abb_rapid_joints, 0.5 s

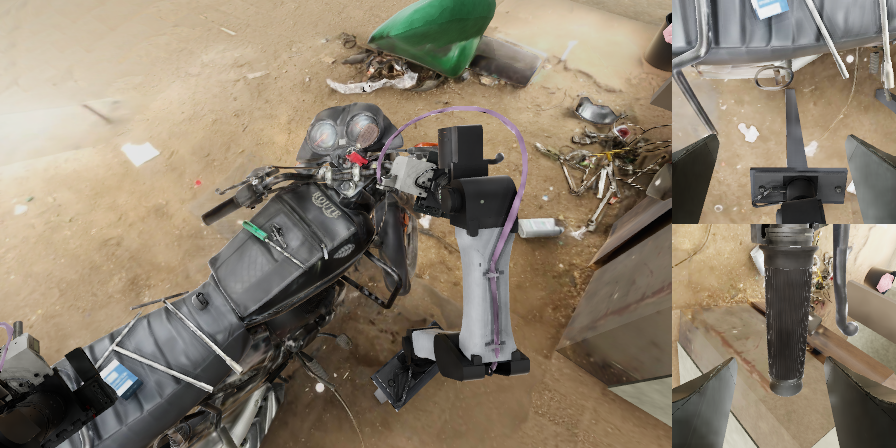R joints -33 74 112 -88 12 -72, 170 -449 380, 42 -52 -75, 42 -62 66, 61. L joints 11 86 111 -87 6 9, 278 300 303, 47 -1 -88, 0 -100 1, 87. Camera -5 4 960, 40 -32 -86, -62 -78 0
T_ROB_R: MoveAbsJ [-32.7,74.1,112.0,-87.9,12.3,-71.9], vmax, fine, tool0;
T_ROB_R: g_MoveTo 60.6;
T_ROB_L: MoveAbsJ [10.5,85.8,111.0,-87.2,5.6,8.9], vmax, fine, tool0;
T_ROB_L: g_MoveTo 87.0;

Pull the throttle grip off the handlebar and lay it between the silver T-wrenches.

T_ROB_R: MoveAbsJ [-35.4,73.4,104.1,-79.8,10.5,-73.9], vmax, fine, tool0;
T_ROB_R: g_MoveTo 59.8;
